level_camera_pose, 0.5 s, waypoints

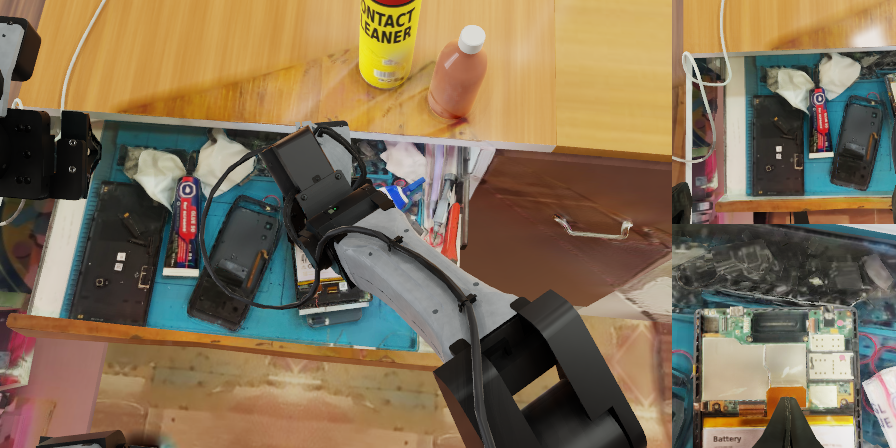R -11 772 294, -5 87 49, 99 0 11, 0. L -261 517 247, 6 89 46, 99 -1 -10, 98. Camera 823, 0 95 32, 100 0 0
R497693324495587549599500511000 L435629312506589546599499490098

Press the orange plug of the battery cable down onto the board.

R497696325494587549599500512000
